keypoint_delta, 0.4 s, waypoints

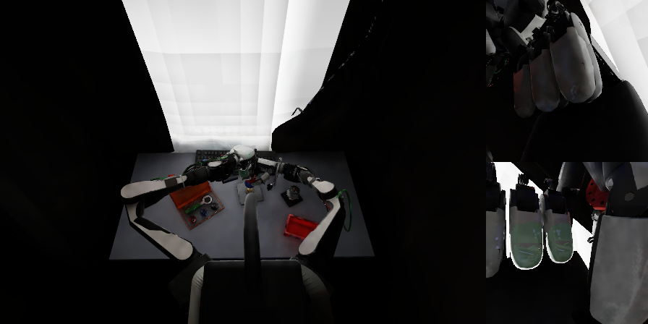R 36 1044 585, -74 -19 -65, 66 1 -75, 21, tips 38 93 75, 40 49 82, 18 74 8, 34 71 -5, 48 69 -18. L 35 955 581, 63 74 -25, 37 0 93, 41, tips 29 -103 90, 32 -39 97, 16 -73 20, 28 -76 2, 48 -71 -4. Camera 1170, 0 83 55, 100 0 0

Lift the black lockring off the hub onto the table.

R497500501512497487493497509t500500500i500500500 L500511500502500505498500494t500501500i500499500
